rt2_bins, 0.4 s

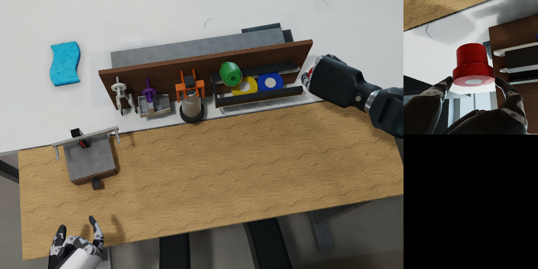R 565 -257 134, 64 -19 -74, 31 95 3, 56, tips 6 86 175, 8 159 188, -6 95 121, -25 98 124, -43 98 120. L 309 287 161, 92 21 -34, 21 -98 -3, 45, tips 4 109 164, 5 177 168, 14 112 108, 34 115 106, 51 120 104. Camera 182 60 1021, 31 -4 -95, -13 -99 0

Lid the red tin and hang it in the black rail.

0 128 129 128 128 128 128 224 128 128 128 128 128 128 128 128 128 128 128 128 128 128 128 128 128 128 128 128 128 123 128 128 128 128 128 128 128 128 128 128 128 128 128 128 128
